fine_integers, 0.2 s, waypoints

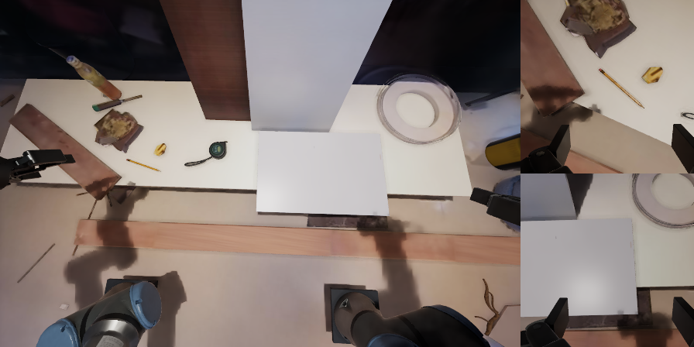R 372 -464 416, 46 0 -89, -2 -100 -1, 87. L 426 438 295, 34 7 -94, 41 -91 8, 86. Camera 327 -76 724, 22 2 -98, 3 -100 -2
37240,-46411,41629,-30512,261,-7409,8727,42645,43787,29496,30169,6715,5501,8647

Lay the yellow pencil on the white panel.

37240,-46411,41629,-30512,261,-7409,8727,45094,43022,23264,29316,10626,3814,6483
